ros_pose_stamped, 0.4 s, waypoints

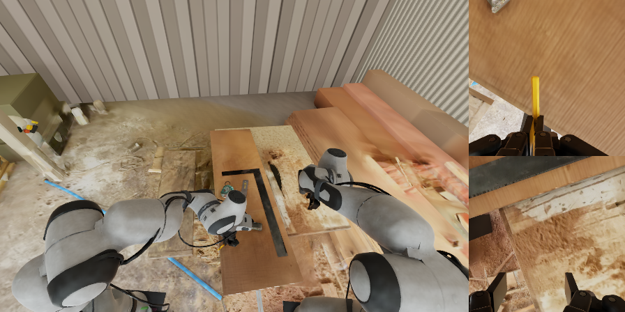R 463 -413 237, -5 1 -100, 99 -11 -6, 61. L 275 -6 143, -14 11 -98, -70 -71 2, 6. Camera -49 -44 1112, 68 2 -74, 6 -100 2
right_pose: {position: {x: 0.4628, y: -0.4135, z: 0.2366}, orientation: {x: -0.746, y: -0.665, z: 0.017, w: 0.022}}
right_gripper: {position: 0.0613}
left_pose: {position: {x: 0.2751, y: -0.0062, z: 0.1429}, orientation: {x: -0.922, y: 0.377, z: 0.088, w: 0.025}}
left_gripper: {position: 0.0059}

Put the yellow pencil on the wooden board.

right_pose: {position: {x: 0.4630, y: -0.4133, z: 0.2365}, orientation: {x: -0.746, y: -0.665, z: 0.017, w: 0.022}}
right_gripper: {position: 0.0614}
left_pose: {position: {x: 0.2718, y: -0.0842, z: 0.1155}, orientation: {x: -0.925, y: 0.362, z: 0.110, w: 0.025}}
left_gripper: {position: 0.0000}
